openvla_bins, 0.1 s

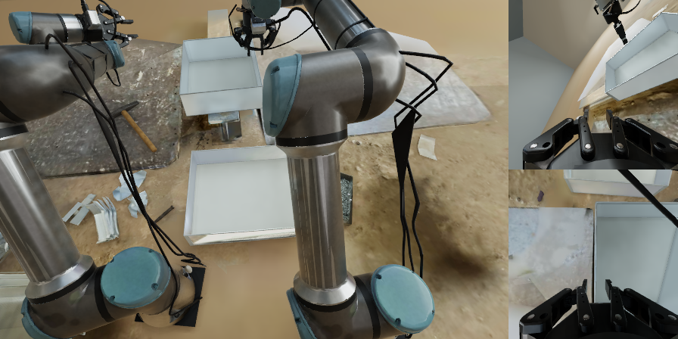R 4 -418 925, 1 40 92, -99 11 -4, 42. L -424 -484 903, 62 -36 70, 22 93 28, 41. Camera 766, -3 -58 -81

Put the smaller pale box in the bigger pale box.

128 129 130 128 128 128 123 128 128 128 128 128 128 121
